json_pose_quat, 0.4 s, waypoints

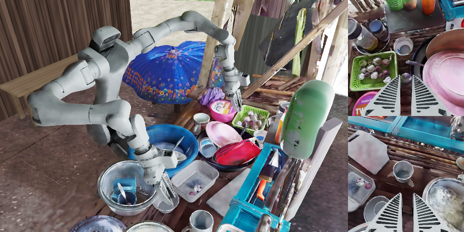R 413 -348 203, 41 8 -91, 31 -95 6, 27. L 409 363 218, 30 9 -95, -3 -99 -10, 26. Base. Camera 803 -963 1080, -43 70 -56, 85 52 0
{"right": {"position": [0.413, -0.348, 0.203], "rotation": [0.003, -0.963, -0.162, -0.214], "gripper": 0.027}, "left": {"position": [0.409, 0.363, 0.218], "rotation": [0.048, -0.987, 0.022, -0.153], "gripper": 0.026}, "base": [0.000, 0.000, 0.000]}

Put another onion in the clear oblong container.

{"right": {"rotation": [0.003, -0.964, -0.161, -0.213], "gripper": 0.028}, "left": {"position": [0.417, 0.227, 0.243], "rotation": [0.011, -0.983, 0.083, -0.166], "gripper": 0.023}}
